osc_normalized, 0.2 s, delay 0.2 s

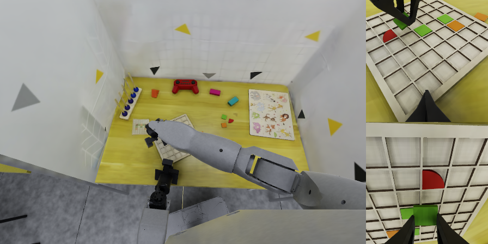R 519 2 43, 17 -24 -96, 97 19 13, 24. L 389 36 23, 74 -43 -51, -50 -86 -1, 0. Base. Head -17 64. Camera 178 37 886, 42 -13 -90, -31 -95 -1

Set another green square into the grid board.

[0.010, 0.036, 0.015, 0.014, -0.014, -0.011, 0.49, 0.000, 0.000, 0.000, 0.000, 0.000, 0.000, 1.00, 0.000, 0.000, 0.000, 0.000, 0.000]
